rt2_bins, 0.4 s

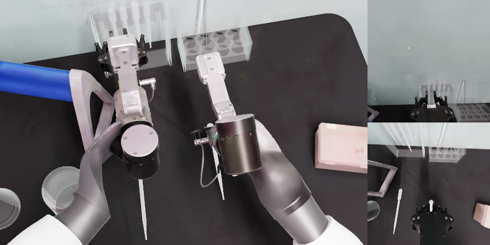R 555 -116 100, 48 4 -88, 8 -100 0, 7. L 721 37 215, 99 6 -14, 6 -100 0, 19. Camera 178 -4 1002, 41 -6 -91, -15 -99 0

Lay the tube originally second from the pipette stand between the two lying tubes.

0 126 128 127 127 130 127 255 128 128 128 128 128 128 189
